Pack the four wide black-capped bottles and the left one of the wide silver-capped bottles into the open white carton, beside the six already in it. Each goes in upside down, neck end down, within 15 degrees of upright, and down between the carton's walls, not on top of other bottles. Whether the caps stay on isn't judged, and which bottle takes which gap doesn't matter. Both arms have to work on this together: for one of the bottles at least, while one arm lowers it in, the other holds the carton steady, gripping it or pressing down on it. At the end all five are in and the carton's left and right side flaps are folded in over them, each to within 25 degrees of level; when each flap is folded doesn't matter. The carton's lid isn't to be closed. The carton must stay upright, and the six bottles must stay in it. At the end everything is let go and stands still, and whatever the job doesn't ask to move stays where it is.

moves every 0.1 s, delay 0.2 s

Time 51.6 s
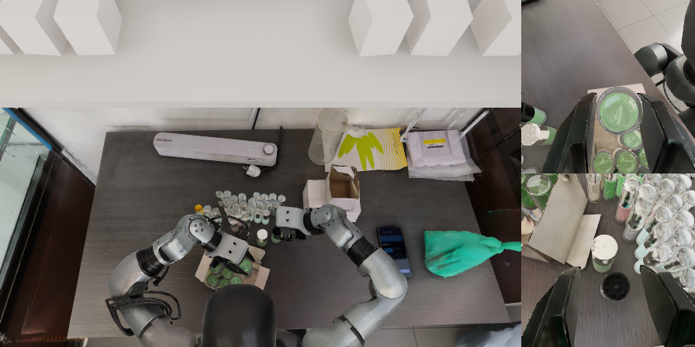C565 R510721307432573503506501600041e564676266 L494707279568563462453498412029e427687269

R503503507 L500504501
R502503507 L500504501
R502503507 L500504501
R502504506 L501504501
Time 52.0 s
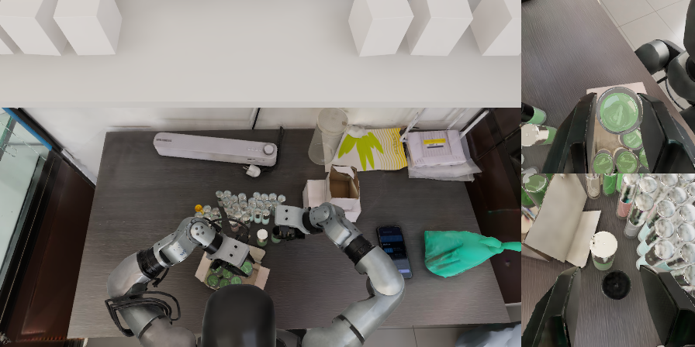C565 R510723308433574502507503600041e563677267 L494708279568564463453499412029e427687269

R502504506 L500504502e498496498
R502504506 L501504502e498496498
R502504506 L501504501
R502505506 L502504501
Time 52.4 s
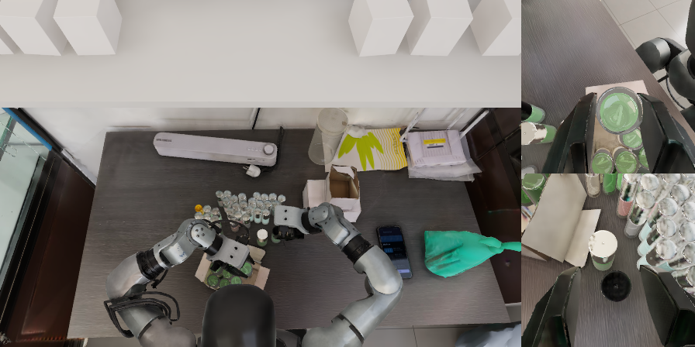C565 R510725308433574502506504600041e562678268 L494709279567564464453499412029e427687269

R502505505 L501504501
R502503505 L501503502
R502501505 L500501502
R502499505 L500501503
